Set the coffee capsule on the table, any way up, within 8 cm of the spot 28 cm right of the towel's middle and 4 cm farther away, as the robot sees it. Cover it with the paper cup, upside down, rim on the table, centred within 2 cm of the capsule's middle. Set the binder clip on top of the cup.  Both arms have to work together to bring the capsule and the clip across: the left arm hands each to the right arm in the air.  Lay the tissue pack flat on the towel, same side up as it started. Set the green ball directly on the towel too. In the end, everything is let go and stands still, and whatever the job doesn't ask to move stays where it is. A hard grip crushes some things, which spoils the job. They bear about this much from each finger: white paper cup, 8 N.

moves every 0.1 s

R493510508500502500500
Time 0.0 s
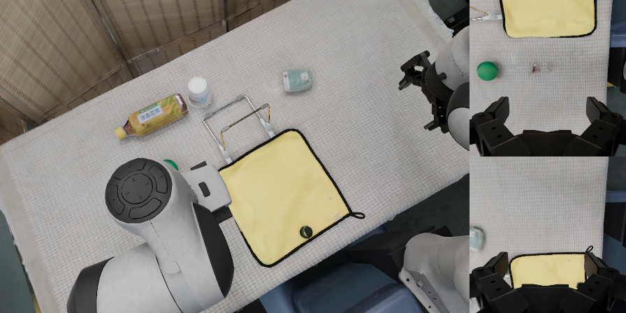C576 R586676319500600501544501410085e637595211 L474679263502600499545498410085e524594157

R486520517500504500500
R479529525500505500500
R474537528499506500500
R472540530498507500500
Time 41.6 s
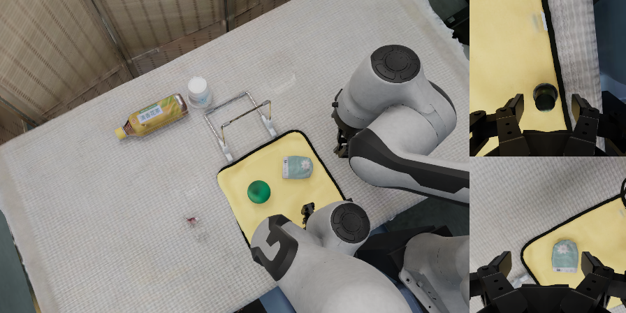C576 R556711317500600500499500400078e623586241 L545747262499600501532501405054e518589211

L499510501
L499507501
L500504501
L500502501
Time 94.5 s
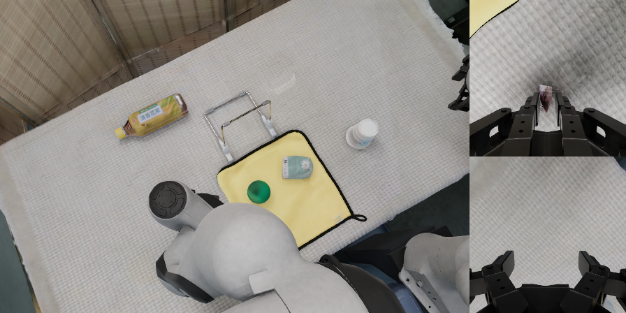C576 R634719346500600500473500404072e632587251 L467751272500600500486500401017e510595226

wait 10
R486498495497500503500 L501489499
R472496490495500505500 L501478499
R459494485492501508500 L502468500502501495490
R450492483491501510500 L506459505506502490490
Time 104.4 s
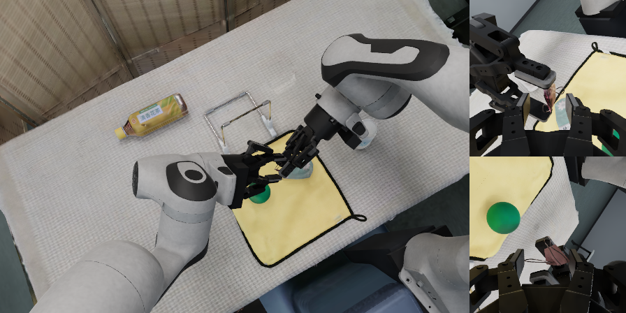C576 R523714297439549438500422437050e601592267 L524715298586547517483559421041e460604202

R502503506
R501503504
R501502502
hold
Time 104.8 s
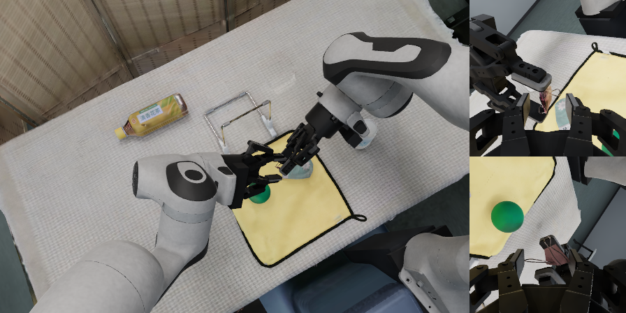C576 R524714299438550439499423437050e601592268 L524715298586547517483558421041e460604202

L488494499
L478488497
L467482495
L461480492
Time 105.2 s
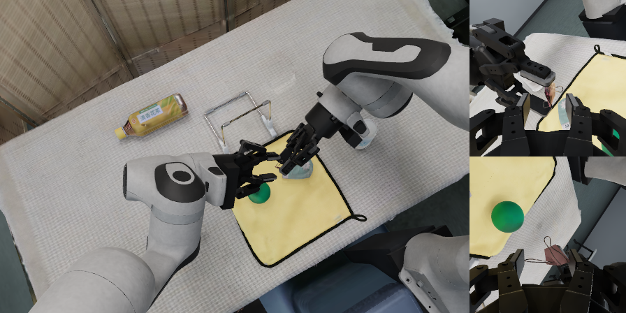C576 R524714298438550439499423436050e601592267 L519712298588544518487560421041e460603199

R513502506505499495490 L460482486500501504500
R526503514509499490490 L462484482499502505500
R538502519513499486490 L465486478499502505500
R545496521514500485490 L466488477498502505500e518487478
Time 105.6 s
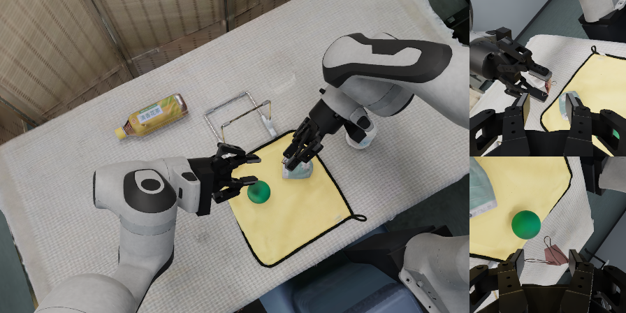C576 R529718303445561444494430429050e603591267 L507705294588543520488561422041e462601191

R548492520514502484490 L467488476498502505500
R550491517514502485490 L467488477498502505500
R551492515514503485490 L467487477498502505500
R551493514514503485490 L466488478498502505500
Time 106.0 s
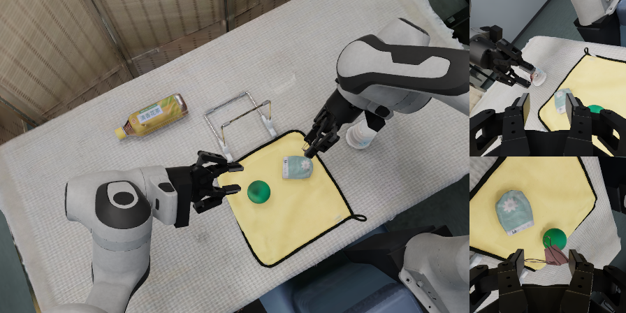C576 R542718312456577455485444419050e611589262 L498700289588543520488561422041e465599184

R551494514514503484490 L476493483498502505500
R550495514514503484490 L486498489498502504500
R549495514515503485490 L495502493497503504500
R548496514515503485490 L500504495497503504500
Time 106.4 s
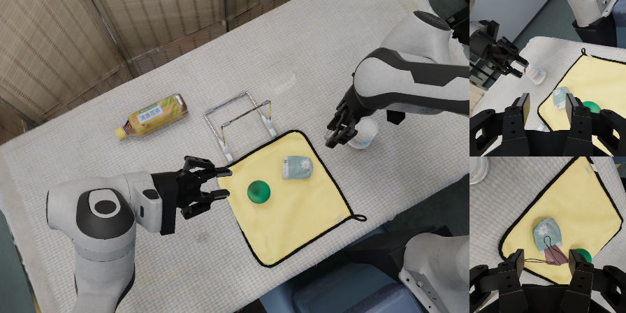C576 R556718319469590468477460411050e618587257 L493698286588543520488561422041e466599181

R548497514515502485490 L500505496497503505500
R548497514515502485490 L500505497498503505500
R547498514515503485490 L499504497498502504500
R546498514516503485490 L498503498499501503500
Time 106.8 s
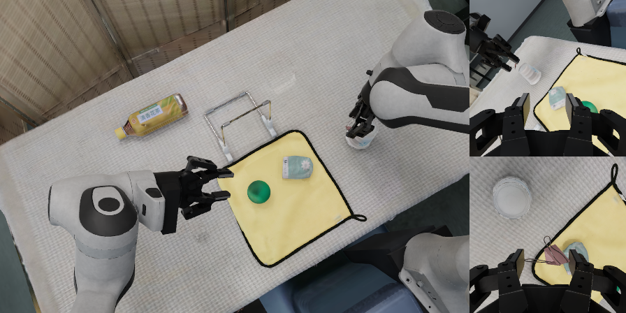C576 R570719326484597482472478406050e623586252 L493699285587546518484560421041e467598182

R533498507512503489490 L498502499
R530501506511503490490
R527504505511503490490
R527506506512503490490
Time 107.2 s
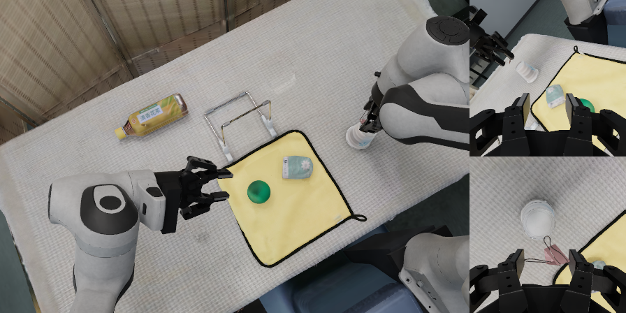C576 R578719330495600494471492405050e625586250 L493699285586548517483559421041e469597183

R520505502509503493490
R514507499505503496490
R510509497503503498490
R508511497502502499490 L502499500
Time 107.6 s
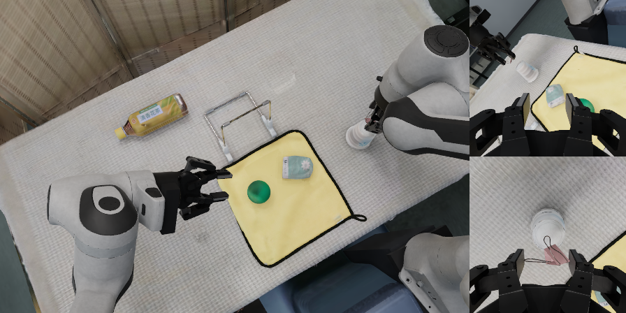C576 R582721331499600499470498405050e624586249 L493699285586548517483559421041e469597183

R508512498
R507513498
R507513499
R507513500
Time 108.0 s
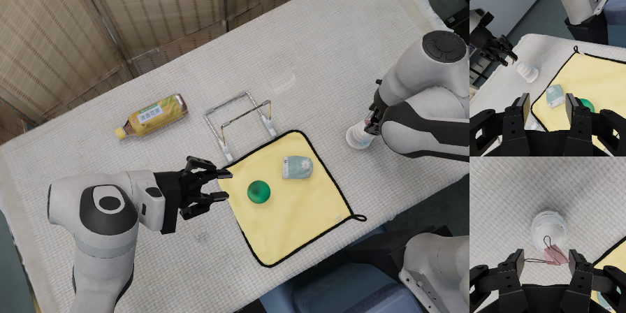C576 R582724331499600499470499405050e623586251 L493699285586548517483559421041e469597183

R507512500
R507509499
R507506499
R506504498
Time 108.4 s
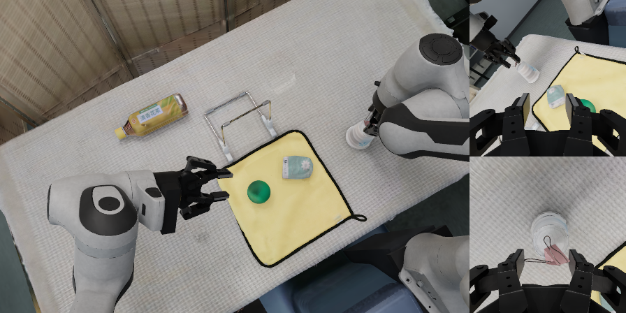C576 R583726331500600499469499405050e621586253 L493699285586547517484559421041e468597182

R506502498
R505502498
R505502498
R505502498
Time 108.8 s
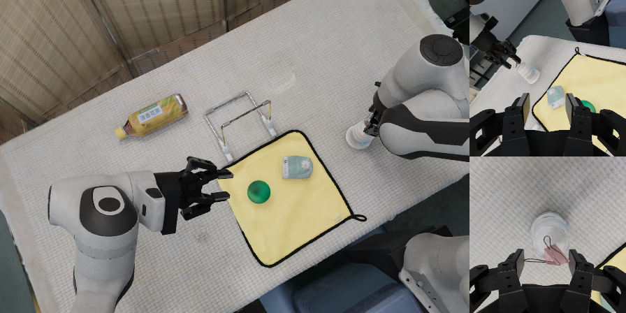C576 R583727331500600499469499405050e621586253 L493699285587547517484559421041e468597182

R504501499
R503500500
hold
hold
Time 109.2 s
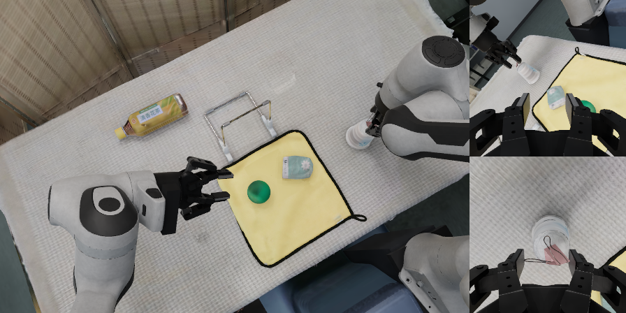C576 R584727331500600500469500405050e622586253 L493699285587547517484559421041e468597182

R499498499
R499498499
R499498499
R498498499
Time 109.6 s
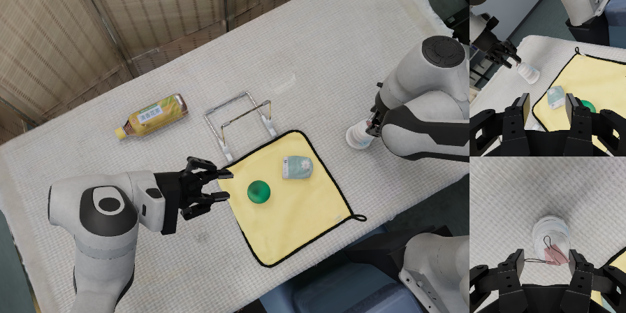C576 R585727331500600500469500405050e622586253 L493699285587547517484559421041e468597182

R499499499
R499499499
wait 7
R500503499
R499506499
R499507499
